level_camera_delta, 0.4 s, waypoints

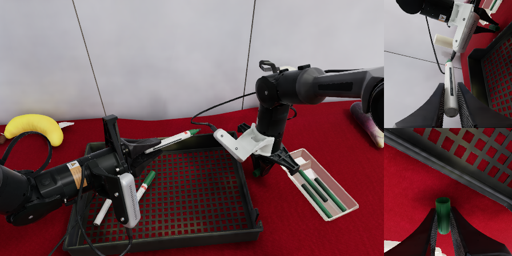R 147 545 435, 0 100 -2, -57 2 82, 13. L -81 404 377, 78 17 60, 8 93 -36, 13. Camera 570, -2 69 73, 100 3 0

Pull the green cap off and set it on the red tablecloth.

R502503498500500499487 L500500500500500500487
